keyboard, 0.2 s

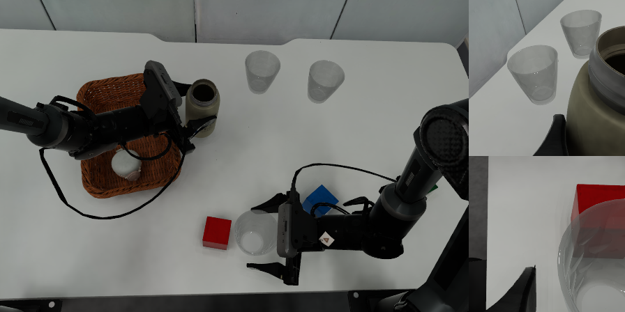R 86 639 166, -81 57 9, 10 -1 100, 99. L -27 547 398, 79 30 53, 50 18 -84, 66. Camera 701, 6 88 47, 100 -7 0

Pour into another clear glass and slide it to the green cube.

R> d15 r13 s1 L> x41
